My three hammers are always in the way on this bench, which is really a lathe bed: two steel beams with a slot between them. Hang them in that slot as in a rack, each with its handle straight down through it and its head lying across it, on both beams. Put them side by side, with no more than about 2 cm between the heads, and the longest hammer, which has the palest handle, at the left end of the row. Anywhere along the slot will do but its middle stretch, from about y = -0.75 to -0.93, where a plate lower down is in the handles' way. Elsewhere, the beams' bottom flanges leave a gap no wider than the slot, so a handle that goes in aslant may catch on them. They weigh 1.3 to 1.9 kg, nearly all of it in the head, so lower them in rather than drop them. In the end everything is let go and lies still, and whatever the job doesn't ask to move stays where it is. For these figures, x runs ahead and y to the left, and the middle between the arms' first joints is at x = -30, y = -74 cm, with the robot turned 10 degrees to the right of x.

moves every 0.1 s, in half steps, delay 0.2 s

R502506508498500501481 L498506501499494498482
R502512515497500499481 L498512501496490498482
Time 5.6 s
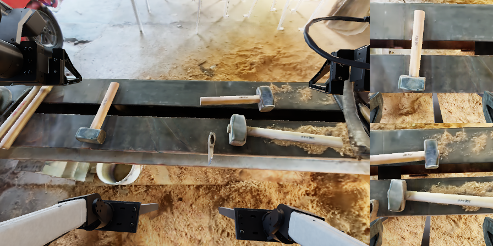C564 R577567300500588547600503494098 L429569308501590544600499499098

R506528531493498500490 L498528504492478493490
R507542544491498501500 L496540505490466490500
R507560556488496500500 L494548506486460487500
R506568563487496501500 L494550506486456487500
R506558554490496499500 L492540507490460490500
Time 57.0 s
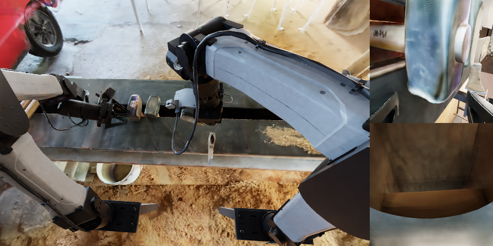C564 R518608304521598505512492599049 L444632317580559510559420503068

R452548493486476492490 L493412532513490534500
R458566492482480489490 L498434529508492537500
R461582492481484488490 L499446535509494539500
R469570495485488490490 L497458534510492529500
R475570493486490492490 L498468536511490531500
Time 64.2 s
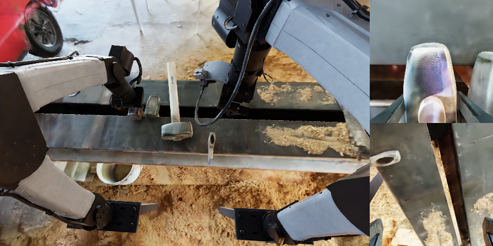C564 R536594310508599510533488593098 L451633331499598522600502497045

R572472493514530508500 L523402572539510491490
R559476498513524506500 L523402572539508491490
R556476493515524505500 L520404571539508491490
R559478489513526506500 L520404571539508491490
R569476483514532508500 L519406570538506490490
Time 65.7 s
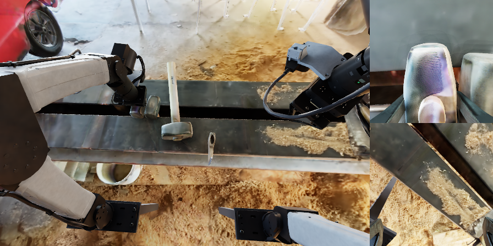C564 R568579296503597522574483565098 L453632332501597523600501491045

R521496504512510500500 L500522479488500500490
R515498510509508499500 L500520479488500500490
R515500510509508499500 L501518478488500500514
R514498508509508499500 L501518481488500500507
R517496506511510498500 L500518479490500499506
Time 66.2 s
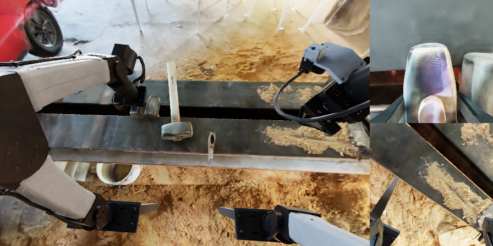C564 R571578293503597525579483559098 L453632332500597523600502491046

R517496506511510498500 L504526470485500497500
R514500508510506497500 L499538454477500500500
R511502515508504498500 L497542451475500501500
R509504516507504496500 L496540454476500502500
R508502518507504496500 L496538461480500502500
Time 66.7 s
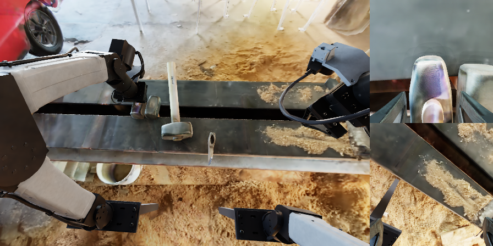C564 R573577291503596526581482556098 L454629335502596528600501492052

R508502518507504496500 L499532470485500502500
R510502517507504496500 L501524481488500500500
R510502517507502496500 L504514491493500500500
R509500516507502496500 L506508494
R507498512505502497500 L504502500
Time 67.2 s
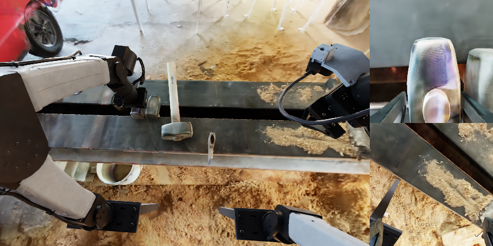C564 R573577291503596526581482555098 L453634331500598520600502492052

R507496508 L504498502
R505498501 L505496504
L505496504
L505496504
L505496504
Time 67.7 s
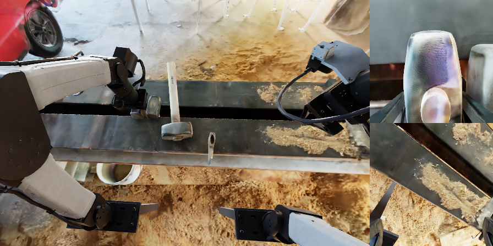C564 R574577293504596529582480554098 L453635330500598518600501492052

L503496505
L503496505
L502496503
L502498503
L502488503
L500480504
L500448504
L500420507503502498500
L506404503504510500532
L514398496504516500532
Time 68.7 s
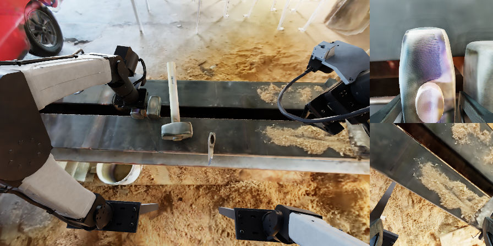C564 R574577293505596529582479554098 L454632329500599516600501491052

L533418485505532497519
L543442478503542498500
L540466470501548502500
L538474474504552502500
L540474477505554501500
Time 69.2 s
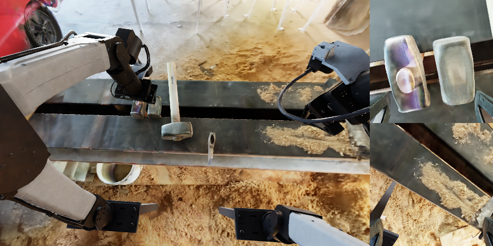C564 R574577293505596529582480554098 L461621329505598517598499479084

L539472480509554499500
L539472475509554499500
L539472475509554499500
L537476472509556499500
L535478468509556499500
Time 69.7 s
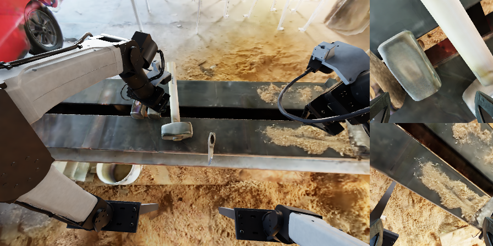C564 R574577293505596529582480554098 L474621322512599512583496445084

L534480467509556499500
L535480464511556498500
L534480462510556497500
L532480463510556497500
L529480467509554495500
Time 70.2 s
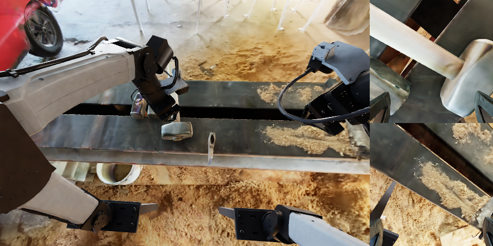C564 R574577293505596529582480554098 L484620315517598508559496419084

L525480467509548495500
L516482472508540498500
L509482476508532498500
L504482484508528498500
L501482486507524496500
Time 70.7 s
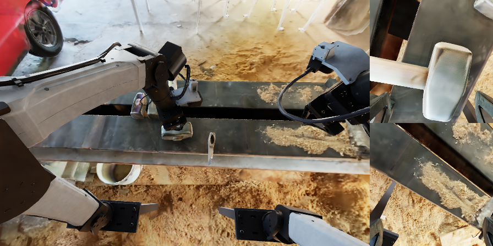C564 R574577293505596529582480554098 L493619308521598503531496405084

L499482487507520496500
L499482487507518496500
L499482487507518496500
L498482489508518498500
L496484493506514499500
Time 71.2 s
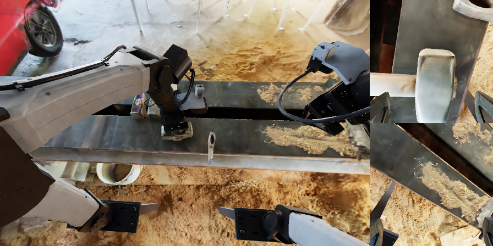C564 R574577293505596529582480554098 L496619305523597501518496402084

L492484498506508499500
L488484500506504499500
L488484503505502497500
L488484503505502497500
L488484503
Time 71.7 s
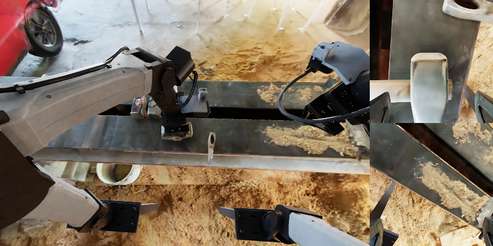C564 R574577293505596529582480554098 L497619303523597500512497401084

L489484502
L490490503
L491498505
L493504504
L497504502
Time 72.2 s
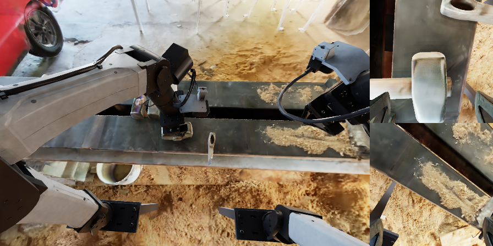C564 R574577293505596529582480554098 L496616303525597502510499400084

hold
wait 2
L508530502
L516556504
L523582508498498501500
L533594513
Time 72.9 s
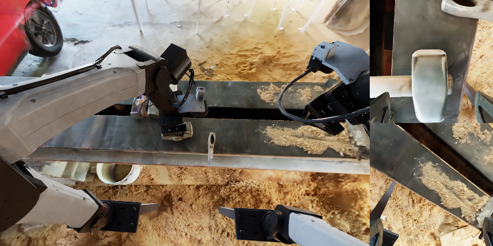C564 R574577293505596529582480554098 L495618303525597501510499401084

L537586516
L534566515505496497500
L532550516507496496500
L506534510506496499491
L483524507504498500491
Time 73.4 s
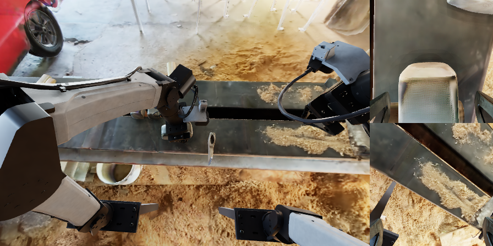C564 R574577293505596529582480554098 L498632303524597499510497401084

L481516504503498501460
L481510499500498504460
L481508495497496506460
L478510499498494508460
L490486515508494502460
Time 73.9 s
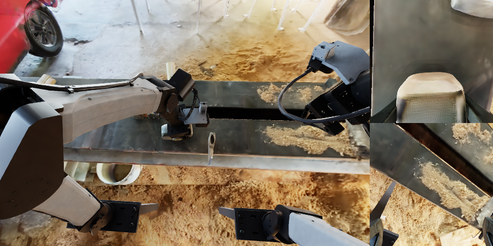C564 R574577293505596529582480554098 L500635304528596502509499400049

L501464530516496495460
L511434542525496490490
L520404555533496485490
L520382555533496485490
L518360552532496484490
L524360553532496484490
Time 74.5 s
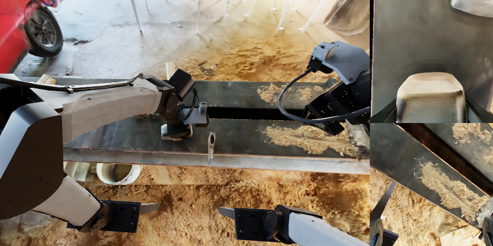C564 R574577293505596529582480554098 L499635304527596501509499400049

L532362560536498479490
L543364567541498474490
L550366571544500472490
L551366572546500471490
L550368571544500472490
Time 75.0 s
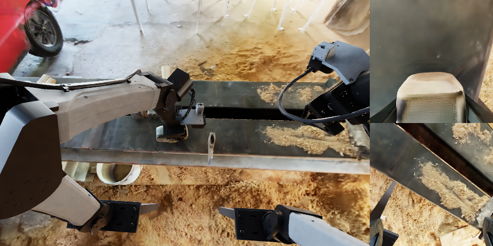C564 R574577293505596529582480554098 L495634301522598497511494401049

L548374567541500472490
L540354558536498475490
L527344540527498480490
L506352531517492486490
L487370521508484491490
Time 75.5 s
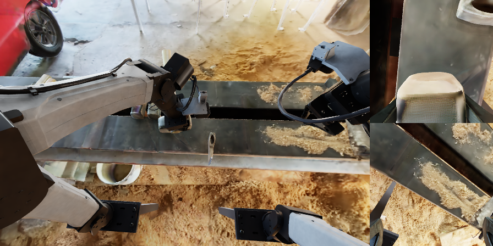C564 R574577293505596529582480554098 L499621308529595508512505401049

L466408529499472494490
L452436537493464495490
L445458548491456492490
L447468556490452490490
L452476560491450489490
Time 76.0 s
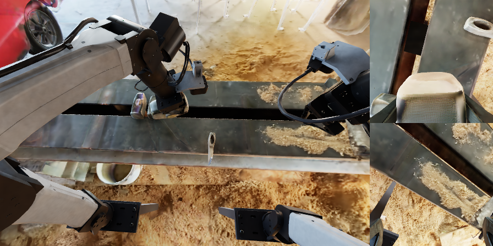C564 R574577293505596529582480554098 L494603312529595512526504404049

L459480561490452487490
L461486560488452486490
L460494558485452486490
L455498554483450487490
L450498550483450487490
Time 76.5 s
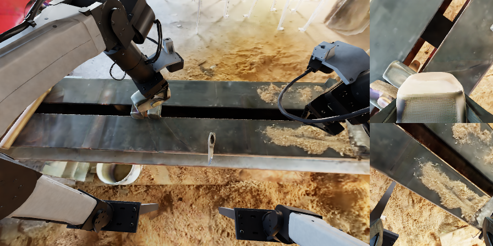C564 R574577293505596529582480554098 L481598321527595515557497418049

L450496545482450485490
L448496542482450485490
L448496537481450483490
L447500533480450481490
L446502526480450481490
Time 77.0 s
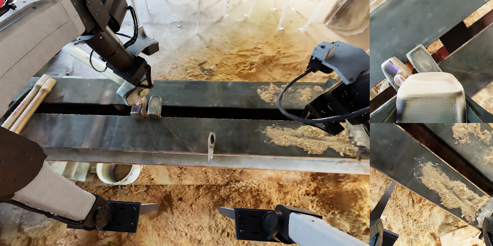C564 R574577293505596529582480554098 L467597329525596516581489442049

L446502522479450480490
L446502519479450480490
L452502516479452480490
L472504512482464480490
L482506506484470479490
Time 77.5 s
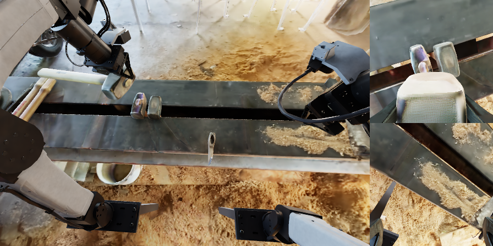C564 R574577293505596529582480554098 L451595334523596518595482473049

L489508502484474479490
L494508501484478479490
L501504509489484481490
L506502515494488482490
L514502517499492482490
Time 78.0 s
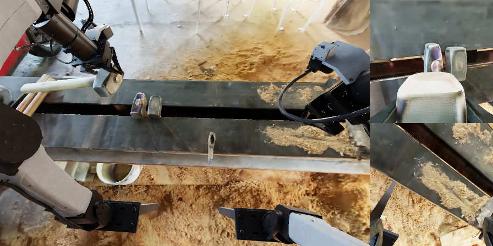C564 R574577293505596529582480554098 L443594336523596518597478492049

L517502518501494481490
L516500523502496480490
L515498526503496482490
L514500524503496482490
L517502522502498483490
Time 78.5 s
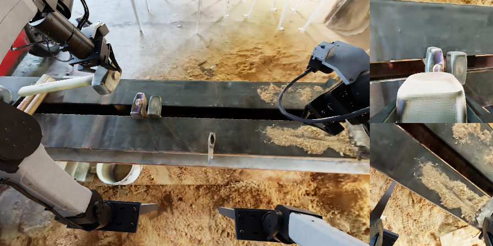C564 R574577293505596529582480554098 L442593338523595520597477496049

L520504519502500483490
L521504516500500484490
L520504514500500484490
L520504514500500484490
L520504514500500484490
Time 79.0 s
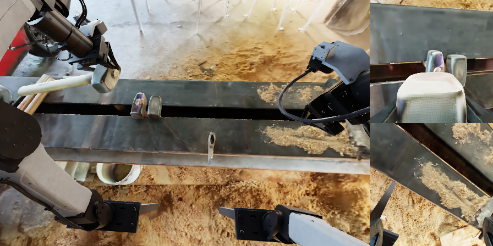C564 R574577293505596529582480554098 L441593339523595522597477497049

L516502512500500488490
L511496507501500490490
L507494500501502495490
L505494497
L502496496
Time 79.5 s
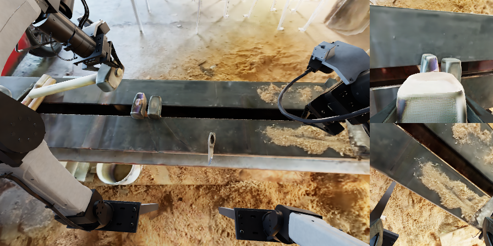C564 R574577293505596529582480554098 L443594341529593522596471498049

L501496495
L500498496
L500498496
L500498496
L500498496
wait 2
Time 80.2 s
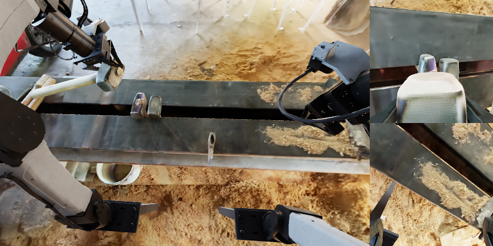C564 R574577293505596529582480554098 L444594341530593522595470497049

hold
hold
L501498497499500494490
L501496495499500487490
L503492489496500472490
L505490485493500460490
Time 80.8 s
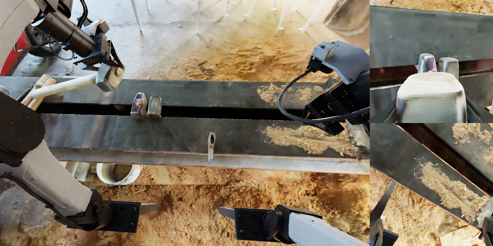C564 R574577293505596529582480554098 L444593341531593522595469497049

L508494482491500452490
L515502482490500446490
L525516483488502440490
L531530482485502435490
L536550479482502429490
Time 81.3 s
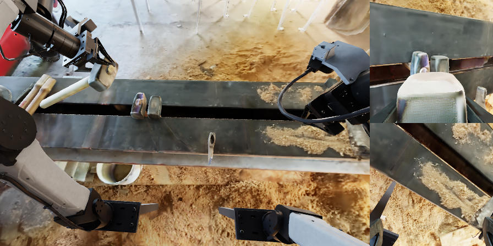C564 R574577293505596529582480554098 L440591339546586523588453499049

L538564478479500424490
L537574481478498422490
L541582479473492409490
L542586476471492413490
L541578472472488415490
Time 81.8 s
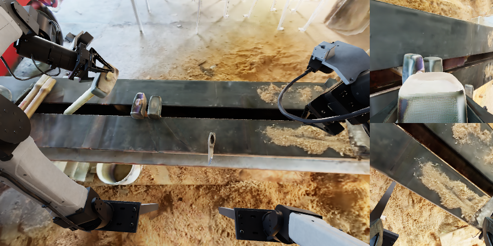C564 R574577293505596529582480554098 L437600339565572523575434498049

L544548472473488421490
L545540470474486423490
L546536471473484421490
L549518469472484424490
L550516467471484429490
